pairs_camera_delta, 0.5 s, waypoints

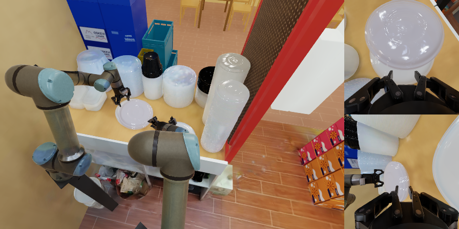R -135 58 1131, -62 -17 77, 36 81 46, 35. L -347 -80 1271, 9 68 73, -69 57 -45, 70. Camera 1011, 2 -61 -79

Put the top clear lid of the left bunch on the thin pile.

R: position x=-14 y=-1 z=+8 rotation rx=-0.6 ry=-0.7 rz=-1.0 grip=-1 | L: position x=+0 y=+0 z=+0 grip=-1
